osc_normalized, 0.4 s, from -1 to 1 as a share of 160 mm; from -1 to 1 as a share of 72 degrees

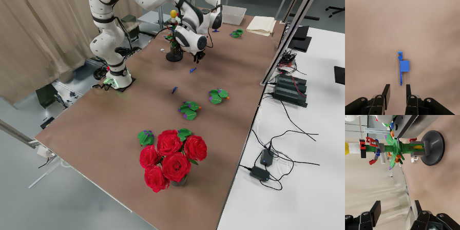R 309 -232 270, -77 46 -43, 36 -25 -90, 59. L 436 -91 84, -2 -15 -99, -94 33 -3, 28. Camera 859 -1159 866, -32 51 -80, 86 50 -3

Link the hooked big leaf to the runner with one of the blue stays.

[-0.008, -0.007, 0.010, -0.001, -0.004, -0.001, -0.36, -0.001, 0.001, 0.002, 0.001, 0.002, 0.001, 0.36]
